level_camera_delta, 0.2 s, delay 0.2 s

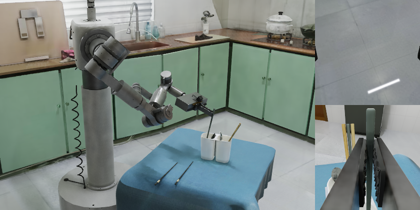R 271 675 1727, 70 24 -67, -68 -5 -73, 5. L 77 948 2474, 71 66 24, 29 4 -96, 94. Base. Camera 930, 0 34 94, 100 0 0

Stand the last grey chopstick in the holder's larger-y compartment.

R500521499500500500495 L500500500500500500500
